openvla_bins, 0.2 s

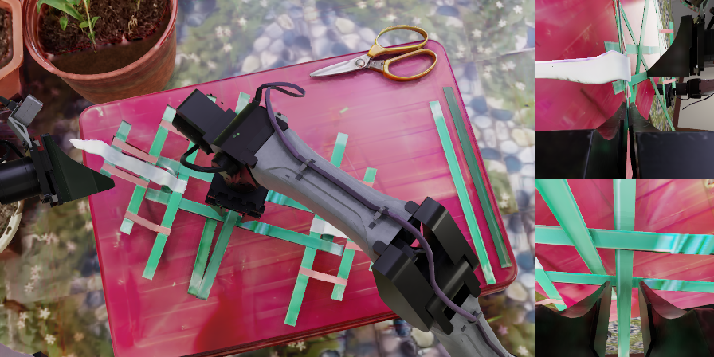R -50 47 993, -7 24 97, 95 31 -1, 27. L -240 4 976, 87 -29 39, 39 -5 -92, 2. Camera 1036, 0 -28 -96

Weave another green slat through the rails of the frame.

128 128 128 128 128 128 82 128 128 128 128 128 128 0
